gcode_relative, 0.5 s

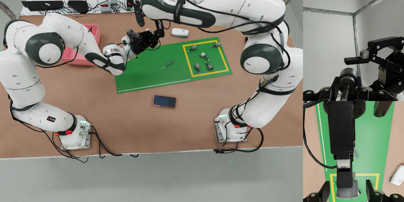R 431 -58 375, 4 -25 -97, 99 16 0, 60. L 425 -46 366, 14 -83 55, -9 54 84, 32. Camera -174 26 1018, 31 -2 -95, -4 -100 1

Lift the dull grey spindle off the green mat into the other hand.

T1 G91 G1 X2.9 Y-20.8 Z6.8 A16.1 B2.8 C0.5 S59.6
T2 G91 G1 X0.0 Y0.0 Z0.0 A0.0 B0.0 C0.0 S0.0
